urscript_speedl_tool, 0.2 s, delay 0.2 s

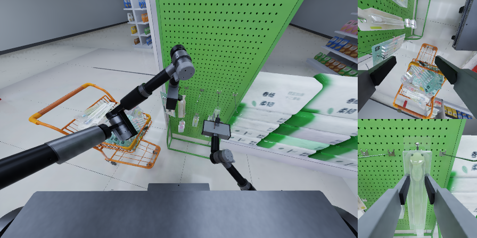R 247 494 447, 25 1 97, 97 0 -25, 21. L -48 387 429, -16 95 27, -6 26 -96, 64. Base. Camera 1358, 0 77 64, 100 0 0

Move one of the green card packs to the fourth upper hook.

speedl(in_tool([0.007, -0.001, 0.014, 0.00, 0.02, 0.01]), a=5) # right
rq_move(209) # right
speedl(in_tool([0.000, 0.000, 0.000, 0.00, 0.00, 0.00]), a=5) # left
rq_move(57) # left
set_base([0.000, 0.000, 0.00])
